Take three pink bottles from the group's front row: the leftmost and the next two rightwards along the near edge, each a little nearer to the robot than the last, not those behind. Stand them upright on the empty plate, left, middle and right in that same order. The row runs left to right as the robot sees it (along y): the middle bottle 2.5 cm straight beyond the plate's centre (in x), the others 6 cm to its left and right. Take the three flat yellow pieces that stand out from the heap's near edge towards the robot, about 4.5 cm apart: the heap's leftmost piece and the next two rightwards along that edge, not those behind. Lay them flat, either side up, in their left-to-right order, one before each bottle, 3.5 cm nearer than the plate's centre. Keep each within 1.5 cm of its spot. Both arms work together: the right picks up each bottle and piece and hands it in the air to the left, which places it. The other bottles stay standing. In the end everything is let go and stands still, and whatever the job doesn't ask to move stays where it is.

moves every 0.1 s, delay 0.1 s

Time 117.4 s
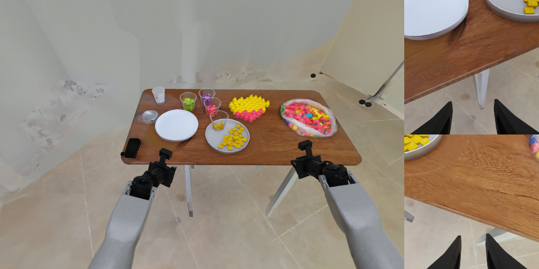C550 R604685366482566573594490532025e612651218 L472687358532559574590506456044e442657210 E500549

R524492510498492501500 L531497506501513498500
R521493509498493500500 L525497506501512499500
R524491510499493500500 L526496506501512499500
R522491510499492501500 L529497506501513498500
R520493509498493500500 L526498506501511498500
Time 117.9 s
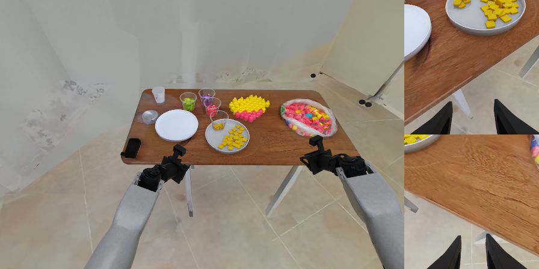C550 R612685369470569566588495547025e624644224 L488686361550557566578503438044e439655218 E500549

R523491509499493500500 L527497507501512498500
R522491510499491501500 L531498506501514498500
R523492509498493500500 L526498506501512499500
R522491510498494499500 L525496507501511499500
R518491510499492500500 L530497506501513498500
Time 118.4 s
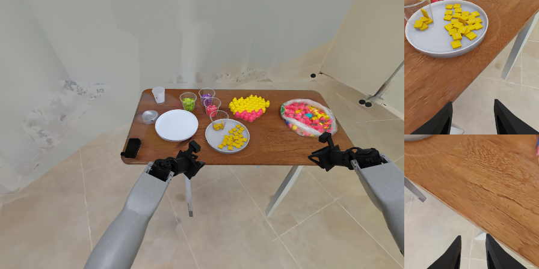C550 R621684372461572558581498558025e633637232 L503684363565554554563501422044e439653229 E500549

R514491509499493501500 L526498507501511498500
R514492507499496501500 L529496507501511498500
R512492507500496500500 L534496506501513498500
R508494506500497500500 L530498505501512498500
R505494505 L530495507501512498500
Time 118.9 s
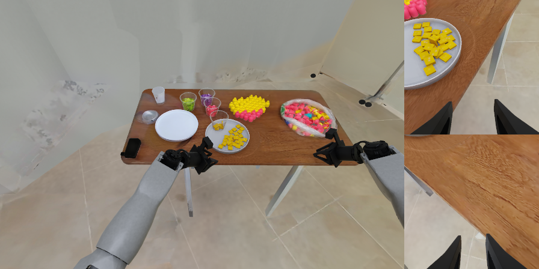C550 R626683374454572551575501566025e636632238 L520682366579550537542500409044e443649243 E500549

R503494504 L530498505501512498500
R501496503 L526498507501511498500
R500497502 L516498504501506499500
R500497502 L513500503500506499500
R501497501 L513503499500508499500
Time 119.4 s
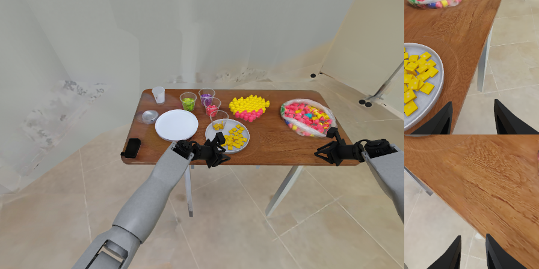C550 R626682374454572551575501566025e637632239 L531681368585547524527500404044e448646253 E500549

R500498501 L513503501500509499500
L512499503501507499500
L511498502501505499500
L508501501501504499500
L506504499500505499500
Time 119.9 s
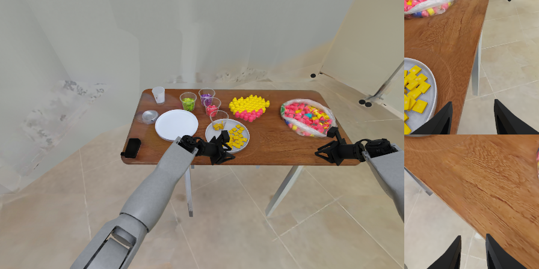C550 R626682374454572551575501566025e637632239 L536680370588545516518501402044e451643258 E500549

L506504499499505500500
L507502500500504499500
L506499501501503499500
L503501500
L500503498
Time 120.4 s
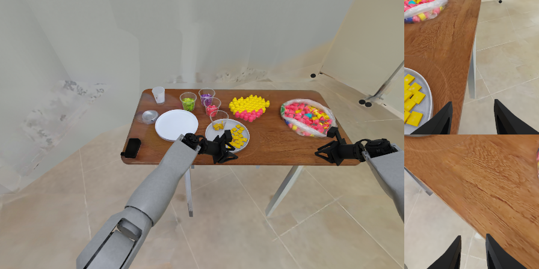C550 R626682374454572551575501566025e637632239 L539680370589544511512501401044e454642261 E500549

L499504498
L498504498
L498504498
L498504498
L498503499
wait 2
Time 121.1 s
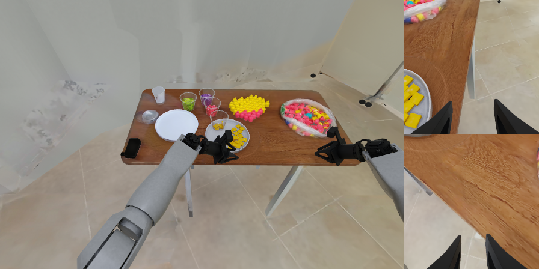C550 R626682374454572551575501566025e637632239 L539680369589544510511501401044e454641262 E500549

B505502500
B509505501
B513507502
B516510502
B517511502
B518511503
B518511503
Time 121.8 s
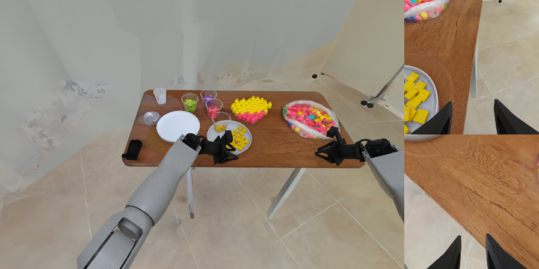C548 R622676384455572552576501565025e631626248 L535675380589544509510501400044e449636274 E500549

B518511502
B518511502
B518511503
B518511503
B518511503
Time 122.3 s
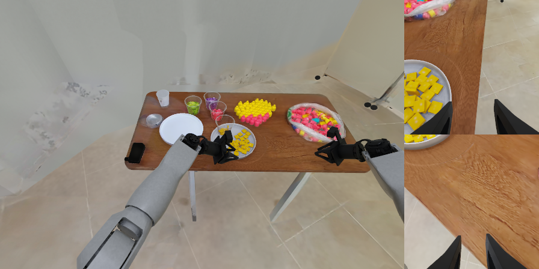C549 R627675383455572552576501565025e636625247 L540674379589544509510501400044e453635273 E500549

B518511502
B518511502
B518511502
B518511503
B518512503
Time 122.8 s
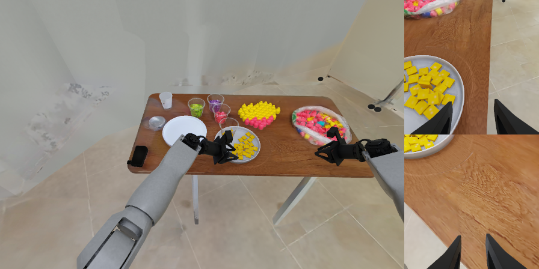C549 R625677380454572552576501565025e634627244 L537676376589544509510501401044e451637269 E500549

B518512503
B518512502
B518511502
B518511503
B517511503
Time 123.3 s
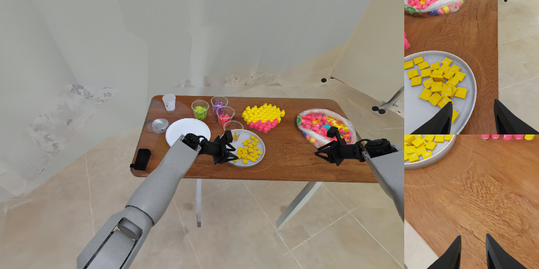C549 R626676382454572552576501566025e636626246 L539675377589544510510501401044e453635270 E500549

B517511503
B517511502
B518511502
B518511502
B518511503
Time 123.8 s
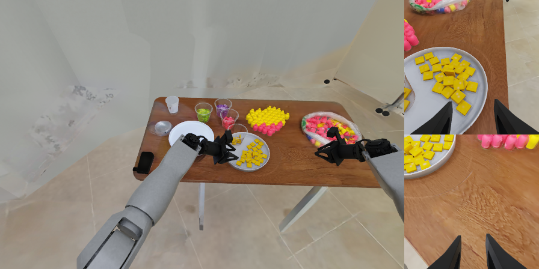C549 R622678386455572552576501565025e631627250 L535676382589544509510501401044e448637275 E500549

B518511503
B518511503
B518511502
B518511502
B518511502
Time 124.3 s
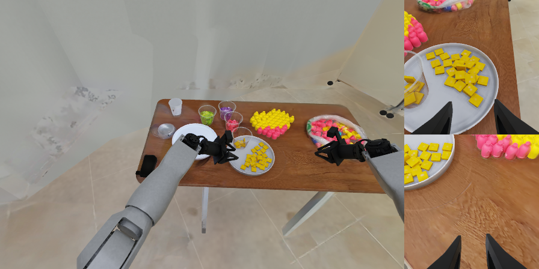C549 R624675380454572552576501565025e633625245 L537674376589544509510501401044e450635269 E500549

B518511503
B518511503
B518511503
B518511503
B518511502
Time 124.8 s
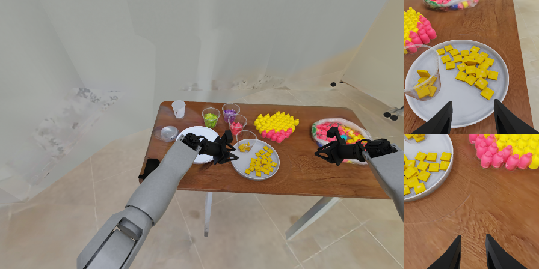C548 R627677383455572552576501565025e635627247 L539676380589544509510501400044e452637273 E500549

B518511502
B518512502
B518512503
B518512503
B518511503
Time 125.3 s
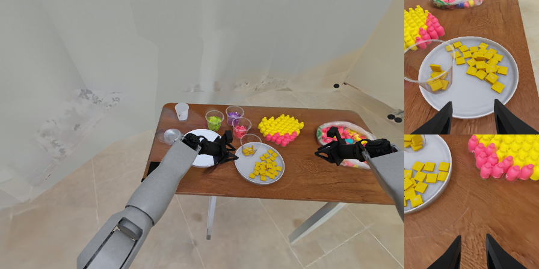C549 R624673380455572552576501565025e632623244 L536672376589544509510501400044e450633270 E500549

B518511502
B518511502
B518511502
B518511503
B518511503
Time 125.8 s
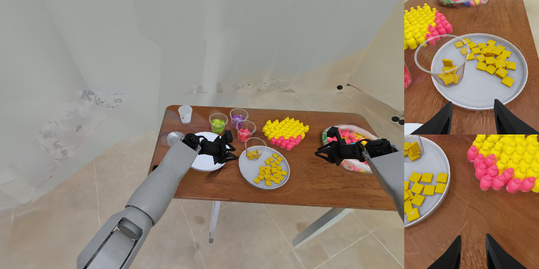C549 R623677385454572552576501566025e632626249 L535675381589544510510501401044e450636274 E500549

B518511503
B518511503
B518511502
B518511502
B517511502
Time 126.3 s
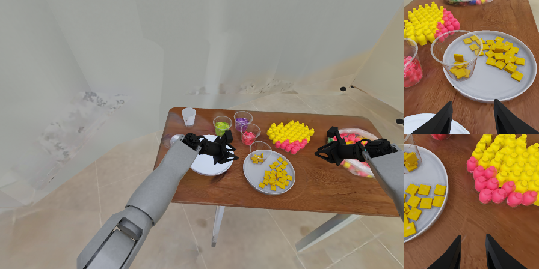C549 R624677381454572552575501566025e634627245 L537676377589544510511501401044e451636269 E500549

B517511503
B517511503
B518511503
B518511503
B518511502
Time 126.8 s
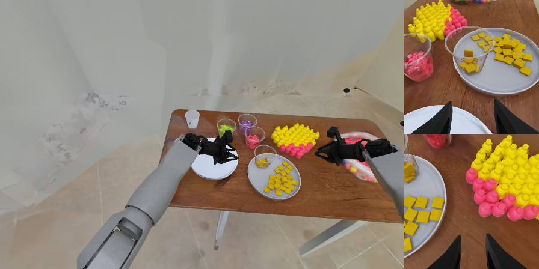C549 R625677380454572552575501566025e635627244 L538676375589544510511501401044e452636268 E500549

B518511502
B518511502
B518511503
B518511503
B518511503
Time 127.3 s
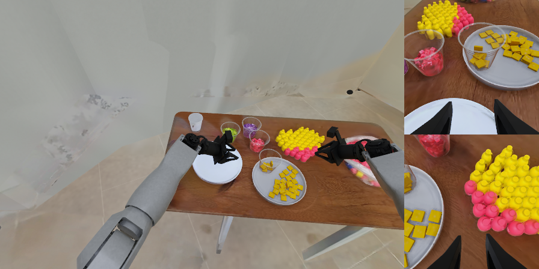C549 R622676383454572552575501566025e632626247 L535675378589544510511501401044e449636271 E500549

B518511503
B518511502
B518511502
B518511502
B518511503
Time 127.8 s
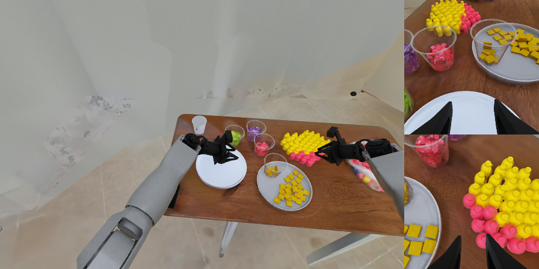C549 R622676384454572552575501566025e632626248 L534675380589544510511501401044e449635272 E500549

B514509502
B509506501
B505504501
hold
hold
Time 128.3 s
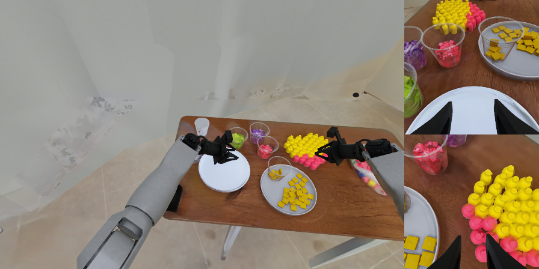C549 R624676382454572552575501566025e633626247 L536675377589544510511501401044e451636270 E500549

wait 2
R494511503
R488521505
R484524506500499500500
R486517503
R492511506
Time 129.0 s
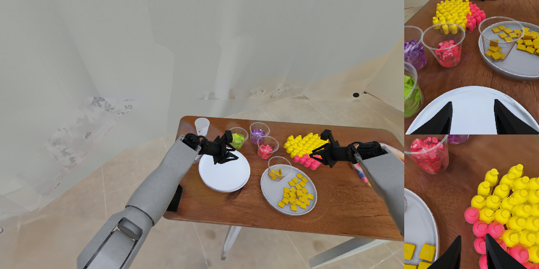C549 R619684382453573551575502567025e630627248 L537674377589544509510501401044e451635270 E500549

R495508508
R497506510
R496505508
R495506505
R495506503
